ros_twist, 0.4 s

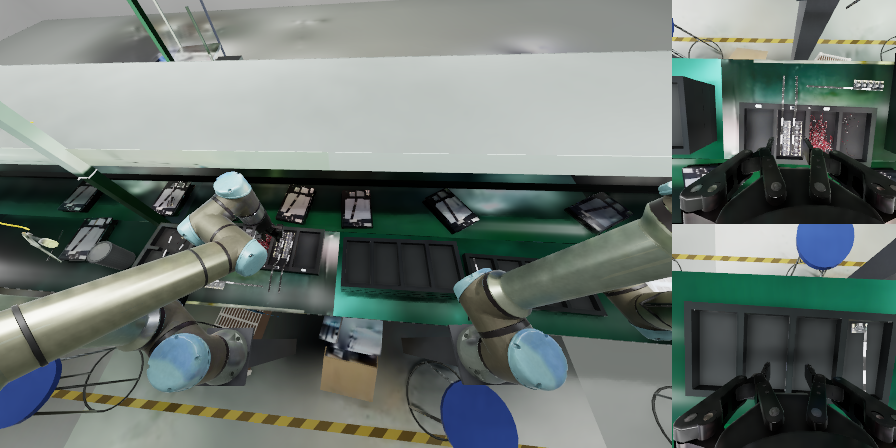R 245 -757 92, 0 0 -100, 7 100 0, 58. L 380 283 221, 0 0 -100, 9 100 0, 49. Camera 43 9 916, 49 4 -87, -1 -100 -5

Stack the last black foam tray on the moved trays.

right_twist: {linear: {x: -0.010, y: 0.017, z: -0.111}, angular: {x: 0.01, y: 0.00, z: -0.07}}
right_gripper: {position: 0.087}
left_twist: {linear: {x: 0.000, y: 0.000, z: 0.000}, angular: {x: 0.00, y: 0.00, z: 0.00}}
left_gripper: {position: 0.049}
